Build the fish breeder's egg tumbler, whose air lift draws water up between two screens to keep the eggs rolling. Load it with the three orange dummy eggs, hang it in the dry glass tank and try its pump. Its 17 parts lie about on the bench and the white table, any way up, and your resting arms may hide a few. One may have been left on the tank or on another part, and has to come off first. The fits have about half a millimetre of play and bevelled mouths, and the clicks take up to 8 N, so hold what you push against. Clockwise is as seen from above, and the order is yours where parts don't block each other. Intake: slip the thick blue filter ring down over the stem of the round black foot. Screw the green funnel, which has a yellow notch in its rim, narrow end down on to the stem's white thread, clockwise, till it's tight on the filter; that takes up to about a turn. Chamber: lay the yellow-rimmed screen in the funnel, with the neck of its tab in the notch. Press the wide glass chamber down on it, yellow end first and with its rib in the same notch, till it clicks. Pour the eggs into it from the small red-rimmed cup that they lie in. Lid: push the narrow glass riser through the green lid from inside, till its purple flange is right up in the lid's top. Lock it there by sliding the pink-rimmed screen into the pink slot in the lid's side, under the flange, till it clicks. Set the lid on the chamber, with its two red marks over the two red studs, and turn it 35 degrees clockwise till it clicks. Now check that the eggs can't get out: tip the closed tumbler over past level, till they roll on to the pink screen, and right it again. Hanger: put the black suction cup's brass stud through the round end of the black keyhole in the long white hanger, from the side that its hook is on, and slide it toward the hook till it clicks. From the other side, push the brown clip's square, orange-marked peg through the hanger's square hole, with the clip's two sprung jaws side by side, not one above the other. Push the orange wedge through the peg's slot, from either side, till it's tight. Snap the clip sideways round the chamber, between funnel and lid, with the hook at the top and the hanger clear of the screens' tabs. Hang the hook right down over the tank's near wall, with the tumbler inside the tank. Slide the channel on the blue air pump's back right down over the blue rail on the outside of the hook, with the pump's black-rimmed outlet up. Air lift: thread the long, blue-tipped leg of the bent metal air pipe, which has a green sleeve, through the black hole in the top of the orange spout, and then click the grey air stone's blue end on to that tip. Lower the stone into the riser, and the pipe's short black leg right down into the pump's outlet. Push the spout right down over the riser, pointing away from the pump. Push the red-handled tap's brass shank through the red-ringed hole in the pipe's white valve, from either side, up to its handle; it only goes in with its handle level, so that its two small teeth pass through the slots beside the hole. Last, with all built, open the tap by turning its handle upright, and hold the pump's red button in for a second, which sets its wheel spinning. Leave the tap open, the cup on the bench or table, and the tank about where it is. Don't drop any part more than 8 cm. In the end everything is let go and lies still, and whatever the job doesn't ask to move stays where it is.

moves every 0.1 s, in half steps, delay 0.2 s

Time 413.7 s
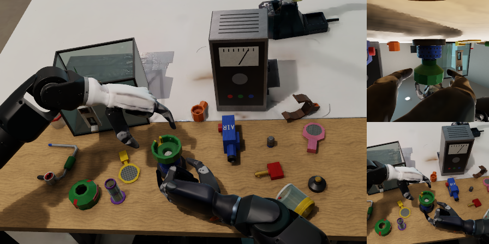C550 R476664352465523591407496464057e550646275 L457651365530585457589492546074e382632330

R550456501499502498500 L431492484498486492500
R553452502 L428490484498484492500e424500459
R551456503 L432490486498486492500e429496460
R551466503 L427492486497486495500
R547474500 L429488485497486495500
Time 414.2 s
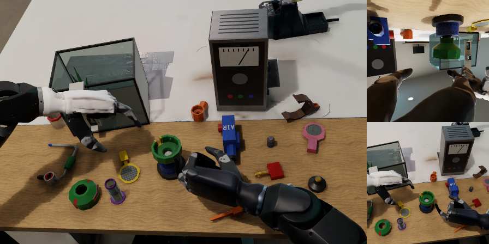C550 R486655351466525591406495466057e559640272 L443648362541582460582486555074e367634322

R546476501 L432490486498488496500
R532484501504500498500 L442492488497490499500
R519490501 L454494490497492499500
R510492502 L464494492499494498500
R507492501 L469496493
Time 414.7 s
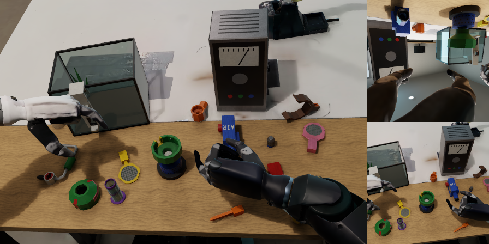C550 R496650351467525591406497466057e565635270 L428644359547580463576484562074e354632313

R507492501 L475496495499496498500
R507492501 L482498496
R504494503 L484498495
R501496502 L486496494
R501496502 L485496497499498498500
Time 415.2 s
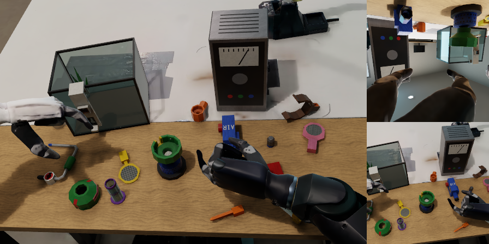C550 R497649351466524591406497466057e566634269 L422643358549579464574484565074e349631310

R499494503 L484496495
R499494503 L491498496
R498496501 L496500497
hold
hold
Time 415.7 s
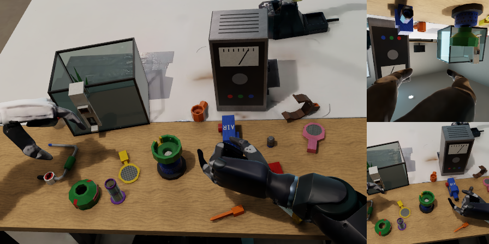C550 R497649351466524591406497466057e566634270 L419643357550579464574484566074e347630308

hold
R496504502499496498500 L512502501498496501500
R490510503500494496500 L522504502499494503500
R480520508501488493500 L544510506500490504500
R468530508500482491500 L565514508498488505500
R464534512499482489500 L579512508498488505500
R460534514499482489500 L583510511501488506500
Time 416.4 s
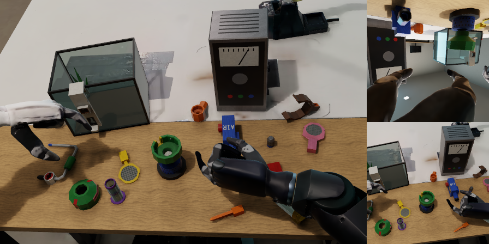C550 R495653352460526588409501459057e564634273 L425645358549580466568488572074e351632310

R465526511501484493500 L567506508500492504500
R465524511501484493500 L568506505500492504500
R464530512501482488500 L573512509499486507500e577530530
R467526511500486491500 L567508503498492505500e576532523
R465524511501484493496e466506534 L575506501499492503500
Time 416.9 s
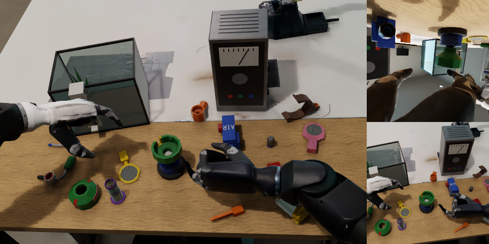C550 R488661354450531581416507446057e558635282 L440649362547584473558493581074e364637316

R464530510500482491500 L572508507500488504500
R466526513500486491500 L569506502498492505500
R469520510501488493500 L563504499496494502500
R474516507502490495500 L551502503497494499500
R480516504500490496500 L539502502497494499500
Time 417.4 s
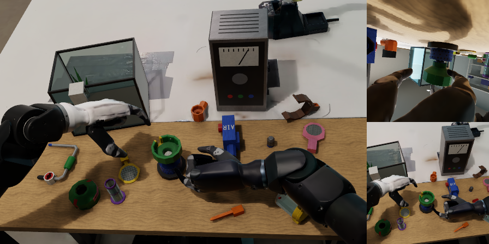C550 R482667357443534575424512436057e551635289 L455652362544587477552496585074e382645319

R484512504500492496500 L530502502498494501500e553518493
R487510505500494496500 L526502502
R488508502501496497500 L524502499497498499500
R489508501501496497500e495488516 L519504501
R491510500500494496500e495488516 L518502504499496503500e543512491
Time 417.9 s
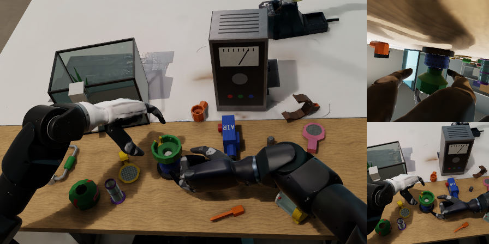C550 R479669358440536572428514432057e547635293 L461653363545586478548497588074e394649318

R493508504500496496500 L520502503e550516487
R494504505 L523500497
R493504499 L512502496
R496504500
hold
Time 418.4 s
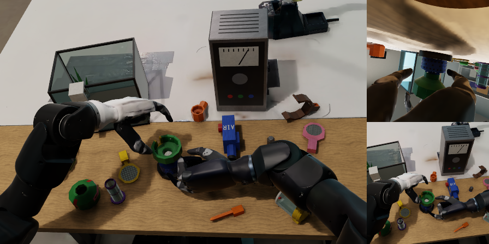C550 R477671358439537570430515431057e546634296 L465653364545587479547497588074e400650317

hold
hold
hold
hold
hold
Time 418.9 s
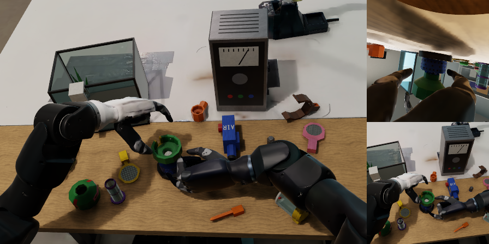C550 R477671359439537570430515431057e545634296 L465653364545587479547498588074e401650317

R496502502502498499500
R492504506
R485508515
R480510517
R480508513
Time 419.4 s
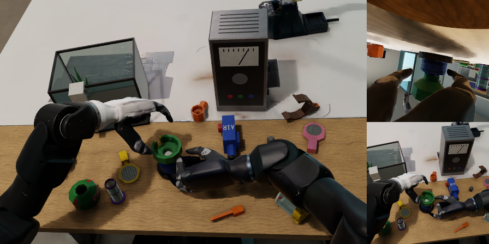C550 R476672360439537570430516430057e543634297 L465653364545587479547498588074e401650317

R485504510
R489504510
R492504506
R496502505
R501500502499500498460e501492506
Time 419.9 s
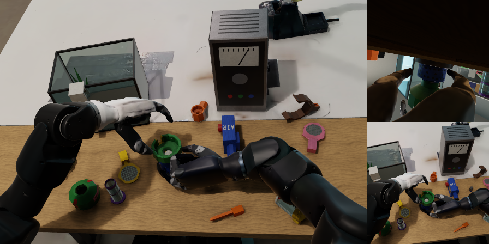C550 R473673362438537570430516430057e539635300 L465653364545587479547498588074e401650317

R500500500499500498460
R501498502500500500460
R503500501500500500460
R500500500500500500460
R502504499
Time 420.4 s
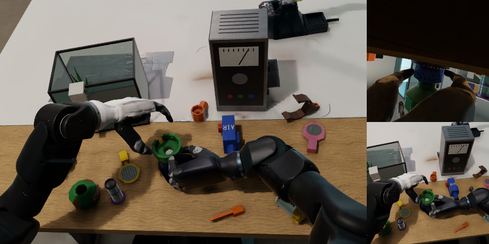C550 R472674362438538569431516429049e538634300 L465653364545587479547498588074e401650317

R504508498
R504512498
R505514497
R504516495
R506520495
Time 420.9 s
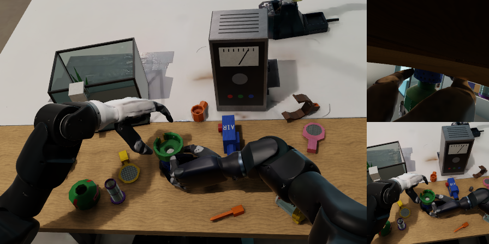C550 R473674363438536569431517429049e538634300 L465653364545587479547498588074e401650317

R506518495
R504518495
R506518495
R506518495
R506518495
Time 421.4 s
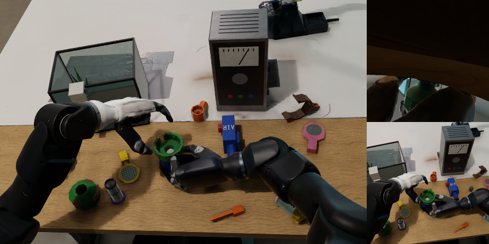C550 R473674363437535569431517429049e538635301 L465653364545587479547498588074e401651317

R506518495
R505518493
R505516493
R503516494
R503516494
R503516494
R503516494
R503516494
R503516494
R503516494
R503516494
R503516494 L504506500500496500500
R503514494 L506512499500492500500
R503516494 L510520497500488500500
R503516494 L512522496498488501500e548526461
R503516494 L513520495499490498500e555528458
R503516494 L517516489495492496500
R503516494 L511516492496490497500
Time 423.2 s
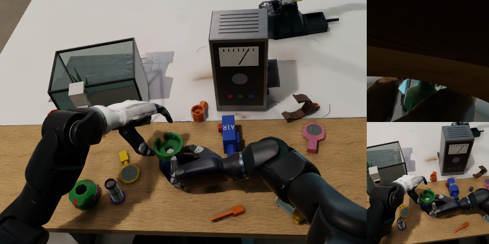C550 R473674363437535569431517429049e537635301 L465656365545588484539497592074e406653313

R503516494 L506514499499486498500e543516466
R503516494 L508516498499486498500e553518459
R503516494 L514514493498488496500
R503514494 L512510493496480497500
R503514494 L505502497499472498500
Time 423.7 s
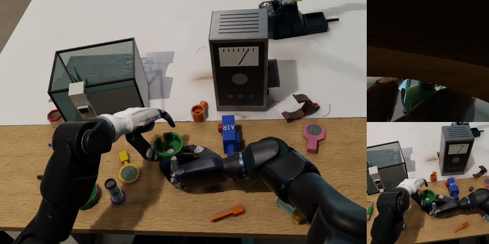C550 R473674363437535570431516429049e537635301 L468659364547588488530498595074e416657305

R503516494 L507500496501478497500e566504454
R503516494 L509498495501484497500e569502455
R503514494 L512500493497490495460
R503514494 L509498495498498496460
R503514492 L503498501502500499460
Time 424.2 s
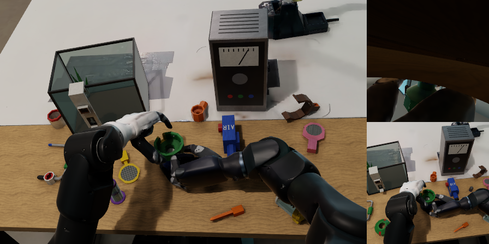C550 R473674363438535570430516430049e537635301 L469660363549587495512499599062e427658297

R503516492 L501498502502500499460
R502514490 L501498502500500500460
R503514492
R503516492
R502516490
R503514492
R503514492
R503514492
R501514493
R501514493
R503514492
R503514492
R503514492
R503514492
R503514492
R503514492 L498502501502516499490
R501514493 L497502504502534499490
R500514491 L496502505500542500490
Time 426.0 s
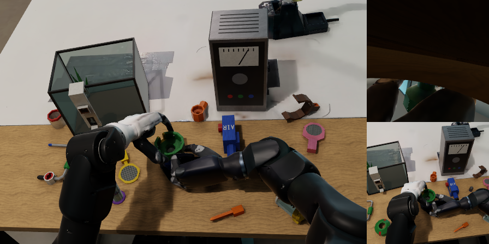C550 R473674363438535570430516430049e537635300 L469660363549587494515498599062e426658298

R503514492 L494502505499540503490e454492542
R503514492 L494502505501540502490
R503514492 L495502507501540502490
R503514492 L497500506501540502490
R503514492 L497500506501540502490e435472557
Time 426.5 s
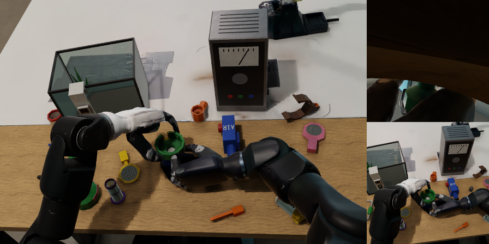C550 R473674363438535570430516430049e537635300 L468660364544587476551498586062e415656307

R502514490 L497500506501530502490e435470552
R502514490 L493504504503524505490
R500514491 L495502503503522505490
R500514491 L497500504501522502490
R502514490 L497500504501530502490e458462545
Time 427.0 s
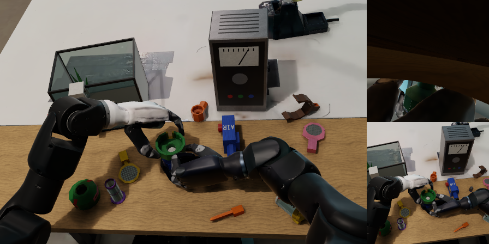C550 R473674364438535571430516431049e537635300 L468660365537587466570498571062e405651317

R502514490 L497500504501536502490e454450554
R502514490 L494502505503540505490
R500514491 L497500506505540504490
R500514491 L497500506502524504490
R502514490 L498498505501508502490e489478517
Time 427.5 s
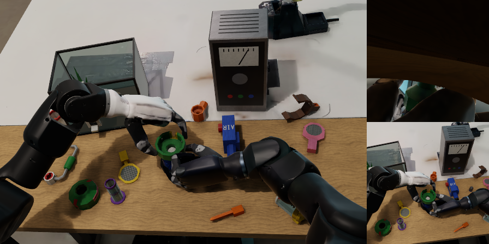C550 R473674364438535571430516431049e537635300 L467661366524587456590498544062e399642326

R502514490 L499498503e487488509
R502514490 L496502502
R500514491
R500514491
R502514490
